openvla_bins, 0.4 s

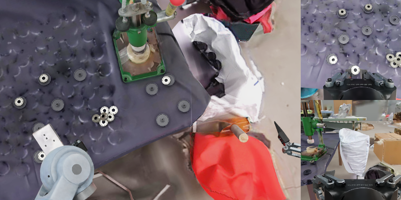R 335 27 1130, -43 -76 48, 89 -44 11, 103. L -202 125 1177, -16 -2 99, 84 -53 13, 21. Camera 1215, 0 -23 -97

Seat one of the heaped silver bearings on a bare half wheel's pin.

128 128 128 128 128 128 255 126 131 135 128 128 128 44
